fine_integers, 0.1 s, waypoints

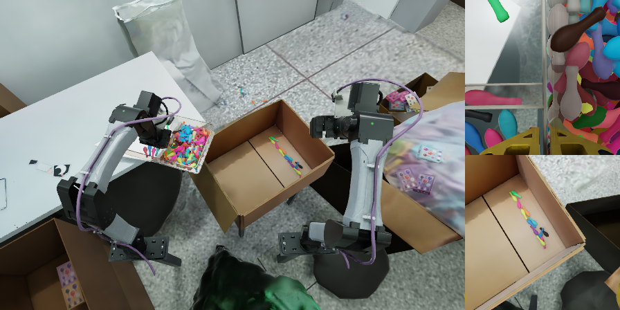R 295 -355 331, 55 -3 -84, -2 -100 2, 92. L 336 202 205, 24 -10 -97, -32 -95 1, 2. Camera -127 -48 988, 46 0 -89, -3 -100 -2
29452,-35475,33101,29850,-253,8860,9195,33588,20238,20532,30188,-4970,3952,199

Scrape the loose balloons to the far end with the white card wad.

27187,-34626,32343,30568,402,7881,9296,33559,12631,20014,29580,-7637,3905,0
